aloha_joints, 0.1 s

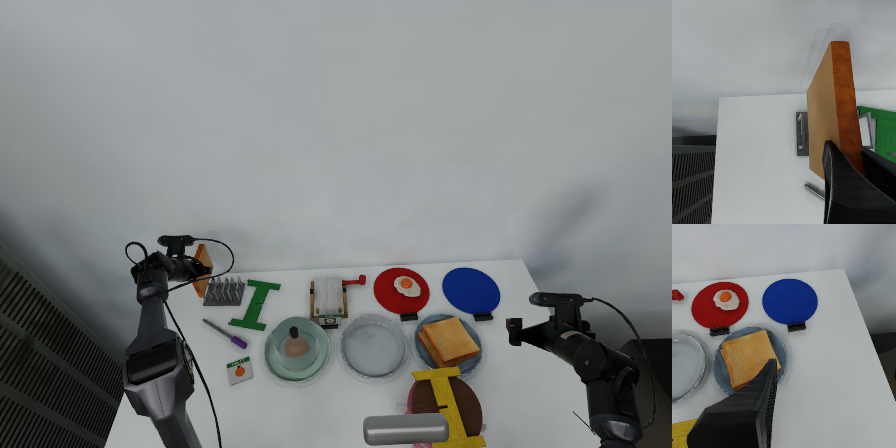R joints -25 53 -49 17 47 -25, 261 -364 262, 69 -9 -71, -11 -99 1, 98. L joints 22 119 -104 -22 47 35, 528 445 167, 58 -3 -81, -6 -100 -1, 9. Camera -101 59 959, 70 -2 -71, -5 -100 -2
[0.384, 2.078, -1.813, -0.377, 0.816, 0.609, 0.09, -0.434, 0.918, -0.847, 0.302, 0.821, -0.439, 0.98]

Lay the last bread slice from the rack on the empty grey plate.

[0.386, 2.078, -1.821, -0.369, 0.822, 0.600, 0.08, -0.434, 0.918, -0.847, 0.302, 0.821, -0.439, 0.99]
